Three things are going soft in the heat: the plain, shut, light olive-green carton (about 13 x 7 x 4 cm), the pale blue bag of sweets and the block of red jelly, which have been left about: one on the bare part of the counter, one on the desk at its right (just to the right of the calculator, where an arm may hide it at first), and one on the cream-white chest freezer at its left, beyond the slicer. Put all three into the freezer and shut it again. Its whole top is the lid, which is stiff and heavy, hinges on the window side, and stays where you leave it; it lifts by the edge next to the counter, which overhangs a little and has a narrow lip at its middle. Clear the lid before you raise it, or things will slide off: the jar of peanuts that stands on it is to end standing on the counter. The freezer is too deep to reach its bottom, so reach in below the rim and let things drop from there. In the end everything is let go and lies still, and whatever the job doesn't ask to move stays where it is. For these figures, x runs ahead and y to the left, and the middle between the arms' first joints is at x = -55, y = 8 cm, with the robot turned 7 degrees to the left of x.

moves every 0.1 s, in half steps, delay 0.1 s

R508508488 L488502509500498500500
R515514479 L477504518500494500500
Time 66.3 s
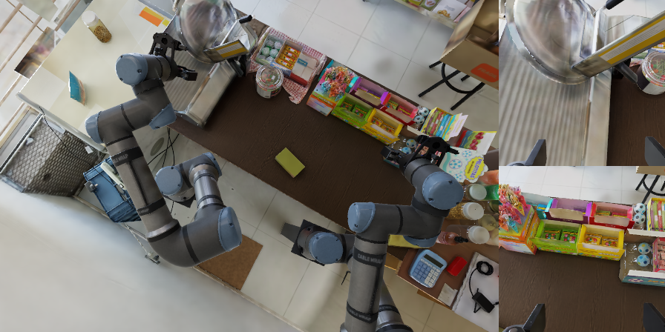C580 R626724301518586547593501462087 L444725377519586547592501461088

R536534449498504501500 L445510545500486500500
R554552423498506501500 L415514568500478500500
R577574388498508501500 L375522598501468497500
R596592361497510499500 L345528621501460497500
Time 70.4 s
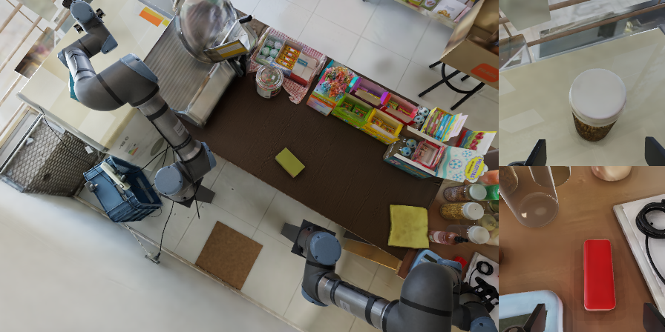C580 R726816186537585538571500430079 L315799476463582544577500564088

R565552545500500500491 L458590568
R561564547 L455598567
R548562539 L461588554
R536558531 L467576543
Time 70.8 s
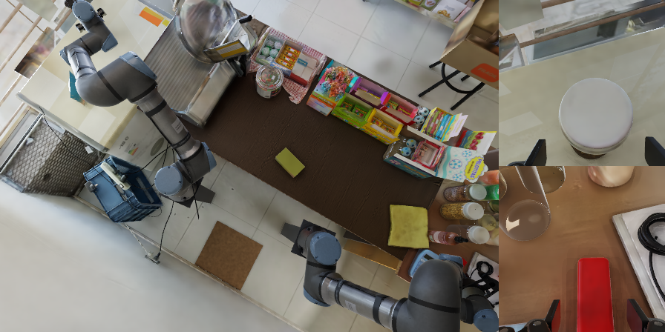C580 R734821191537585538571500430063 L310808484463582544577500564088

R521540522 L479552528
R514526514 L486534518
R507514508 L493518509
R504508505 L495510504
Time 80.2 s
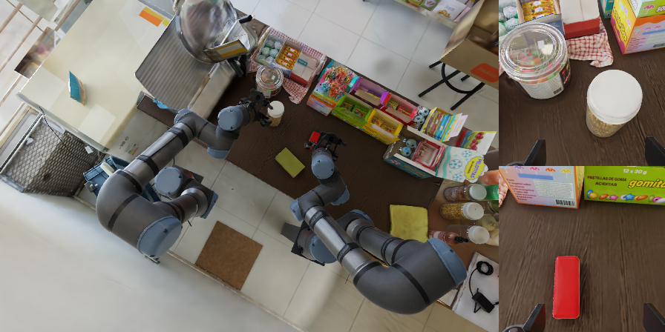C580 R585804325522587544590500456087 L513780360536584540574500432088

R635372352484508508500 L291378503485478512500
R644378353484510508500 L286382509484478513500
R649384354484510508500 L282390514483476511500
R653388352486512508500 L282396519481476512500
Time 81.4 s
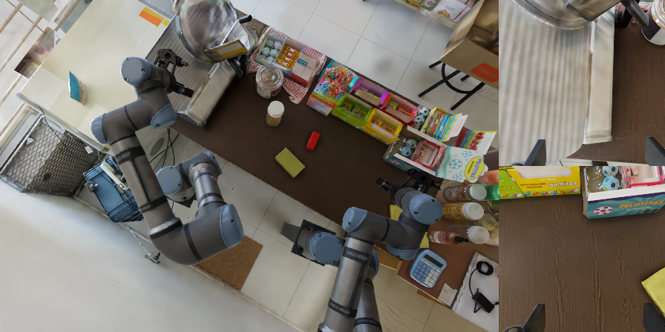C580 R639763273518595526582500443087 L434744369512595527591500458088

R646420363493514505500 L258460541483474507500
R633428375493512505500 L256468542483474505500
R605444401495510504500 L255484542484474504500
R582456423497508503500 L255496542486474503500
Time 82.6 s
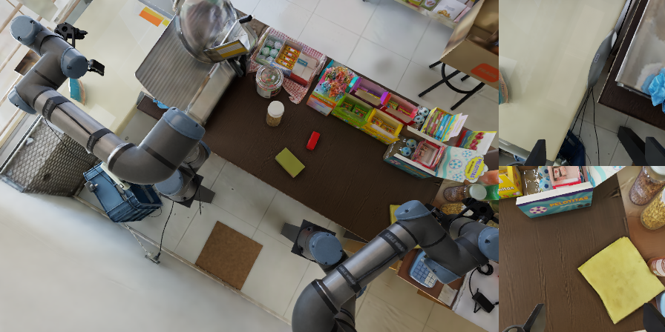C580 R666749248517597520576500435087 L350749385501599512599500489088

L299642553489472500500
L304648553489474500500
L308654552489474500500
L312658552491474499500
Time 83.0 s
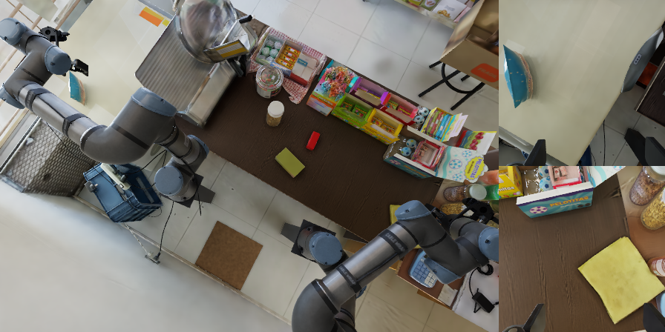C580 R666749248517597520576500435087 L326765392500600507600500501088

L316660551491474499500
L320660551491474499500
L343642544491478499500
L365626538493480498500
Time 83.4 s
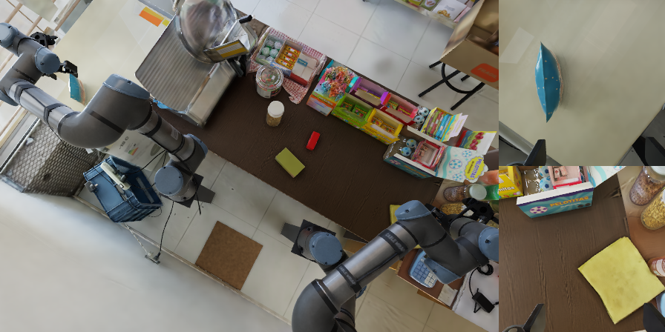C580 R666749248517597520576500435087 L304783398500600503599500511088

L388606531494484500500
L403592527496486500500
L432566518496490500500
L455546511497494499500
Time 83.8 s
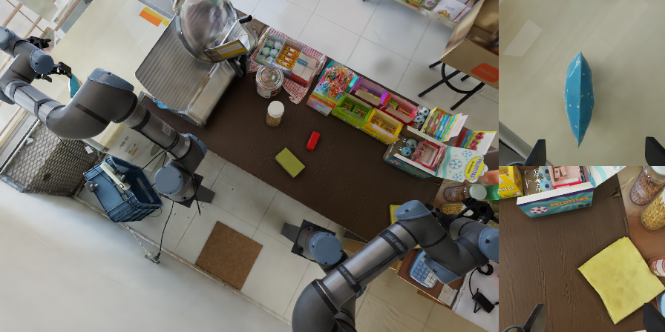C580 R666749249517597520576500435087 L289796403500600501598500518088

L474528506
L486516501
L492510501
L496508500
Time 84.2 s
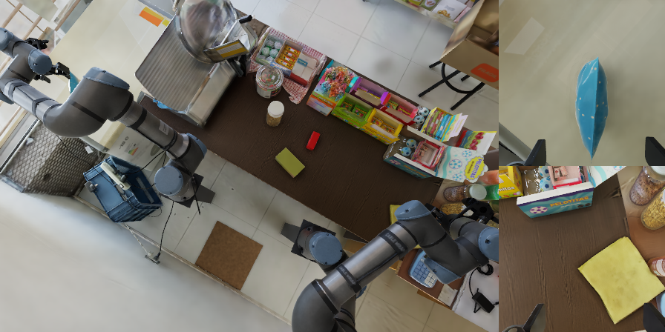C580 R666749249517597520576500435087 L285799404500600500598500520088

L497506499
L499504498
hold
hold
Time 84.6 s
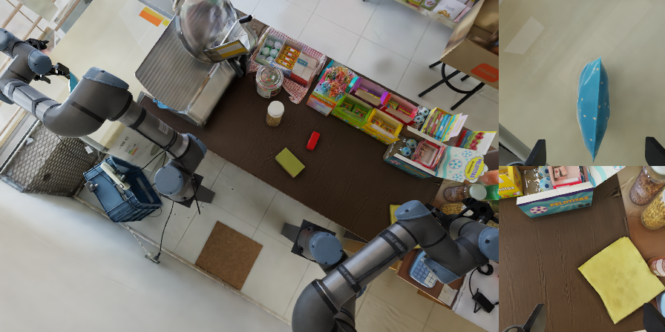C580 R666749248517597520576500435087 L285800404500600500598500520088

hold
hold
L501510504500502500480
L502522506500502500480
L505552513500504500480
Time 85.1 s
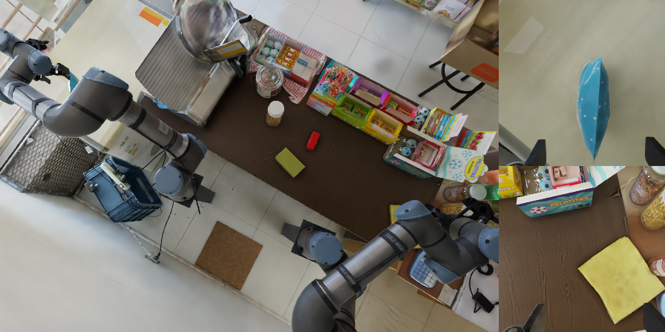C580 R666749248517597520576500435087 L285801404500600500598500520088

L507584519500508500490
L509612518500506500493
L508630514500506500500
L506626509
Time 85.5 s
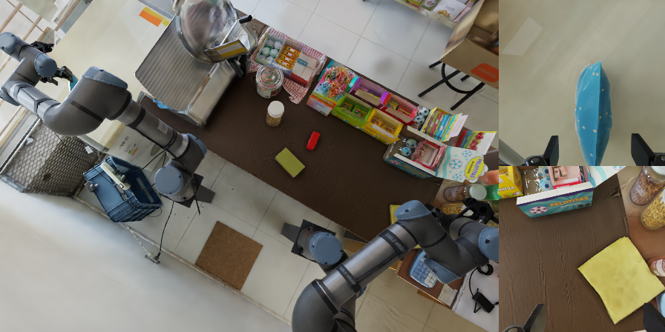C580 R666749248517597520576500435087 L285809405500600500598500518068

L504616505
L503594503
L503576503
L503550503
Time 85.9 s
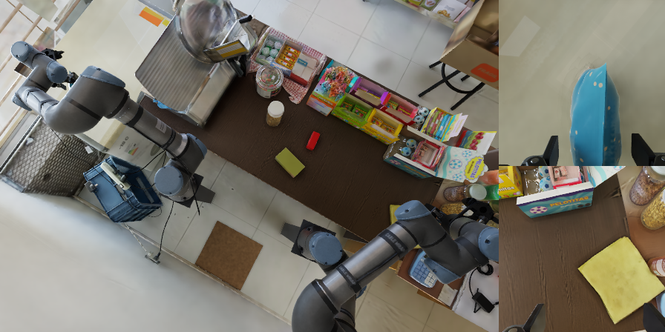C580 R666749248517597520576500435087 L285823406500600500598500517068

L503532501
L501518502
L501510502
L501504502
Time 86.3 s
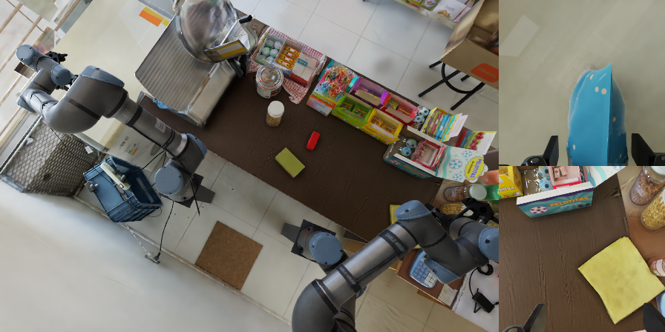C580 R666749248517597520576500435087 L286828406500600500598500517068

hold
hold
hold
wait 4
L500500500500500500460
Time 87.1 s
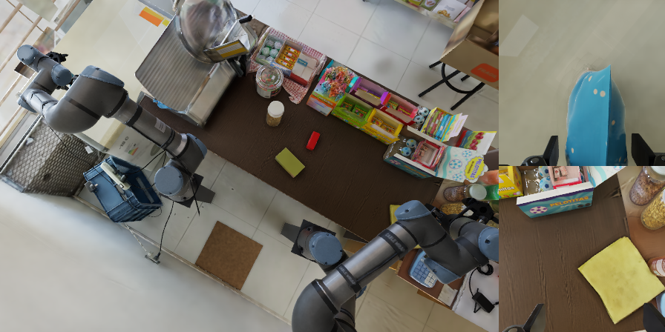C580 R666749248517597520576500435087 L286828406500600500599500517068

L500500500500500500460
L500502500500500500460
hold
L500502500500500500460
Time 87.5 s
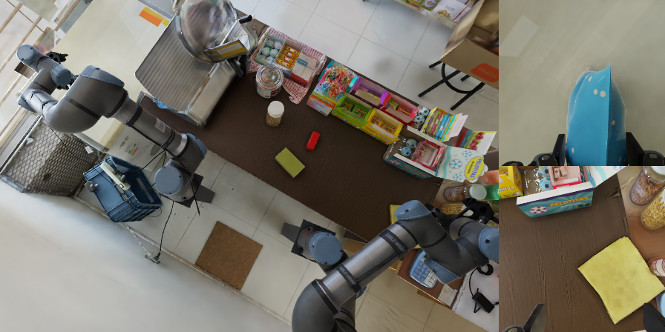C580 R666749248517597520576500435087 L286828406500600500599500517049

L500502500500500500460
L500502500500500500471
L500502500500500500472
L500502500500500500473
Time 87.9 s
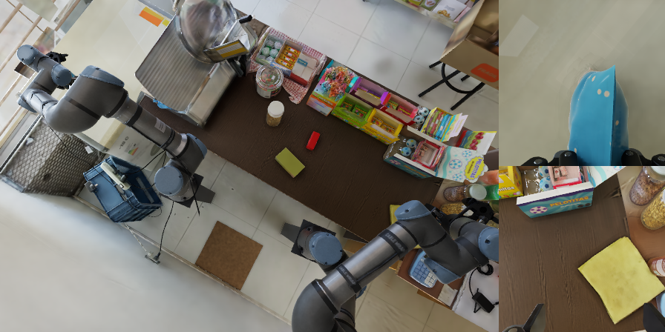C580 R666749248517597520576500435087 L286828406500600500599500517028

hold
L500486500
L502472499
L506430493
L513390489500502500490
L533346470501506502490
L554318451501510502490
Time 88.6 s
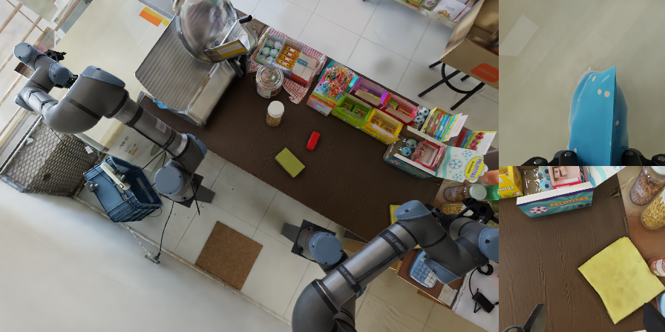C580 R666749248517597520576500435087 L287822406501600499599499517028

L580308426501514502490
L605308405500518500490
L624318389500520500490
L638328380500522500490
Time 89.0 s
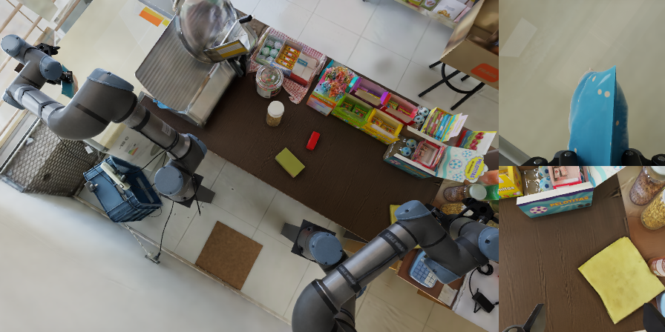C580 R666749248517597520576500435087 L295800398500600500599500511028

L650342373500524500490
L658352367500526500490
L666364364500526500490
L671372362500528500490
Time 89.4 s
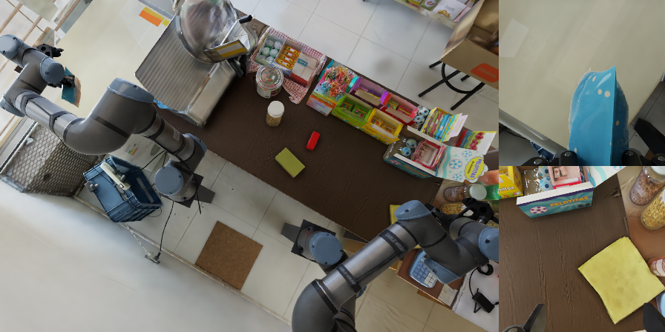C580 R666749248517597520576500435087 L312781384500600500600500501028

L678380362500528500490
L682386362500530500490
L688396366500530500490
L693402368500530500490
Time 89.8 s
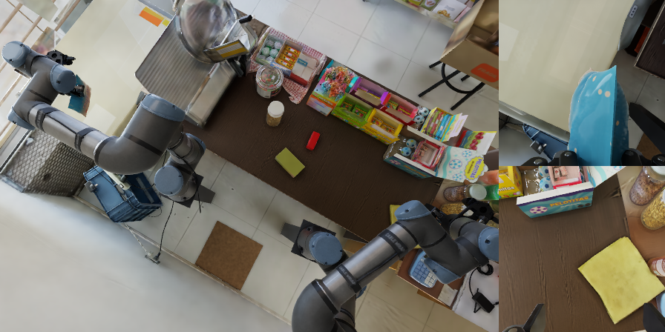C580 R666749248517597520576500435087 L333766367500600500599500489028

L703412376500530500490
L708422380500530500490
L719436390500530500490
L725446399500532500490
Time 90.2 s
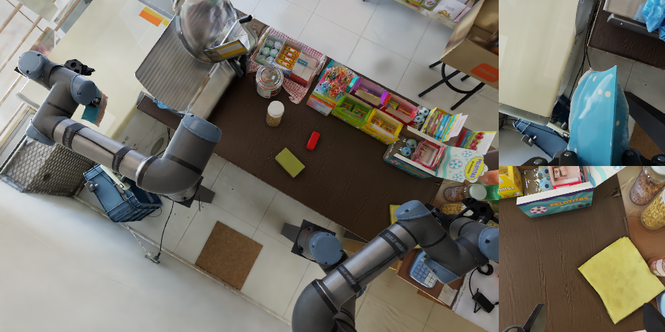C580 R666749248517597520576500435087 L356754352500600500597500477028

L732466413500532500490
L739480426500532500490
L744502443500530500490
L747518455500530500490
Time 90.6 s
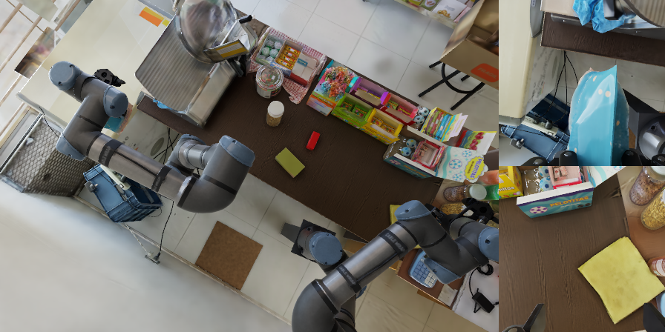C580 R666749248517597520576500435087 L384749342500600500593500464028

L746538470500528500490
L743552480500526500490
L740568492500526500490
L736582500500524500490
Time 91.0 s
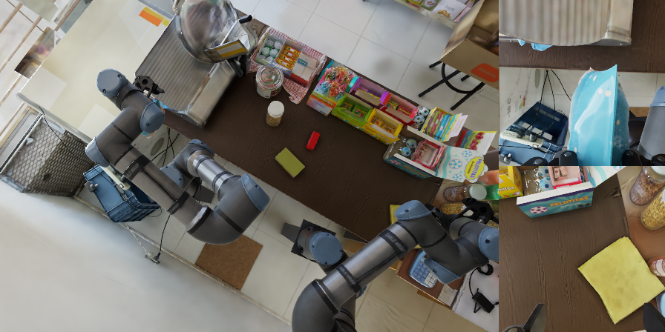C580 R666749248517597520576500435087 L413752339500600500588500453028

L730598506500522500490
L725610510500522500490
L717630512500520500490
L708644511500518500490
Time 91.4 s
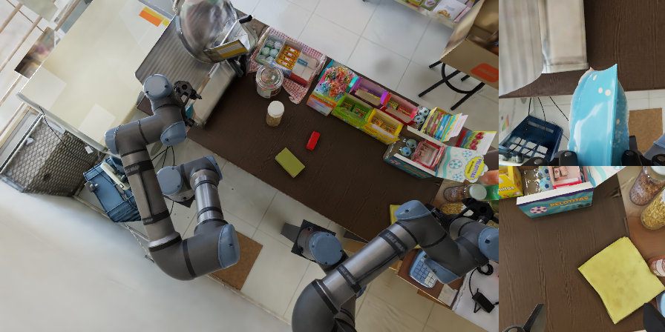C580 R666749248517597520576500435087 L441763340500600500583500445028

L694662508500516500490
L681676506500514500490
L655684501500512500490
L635686499500510500490
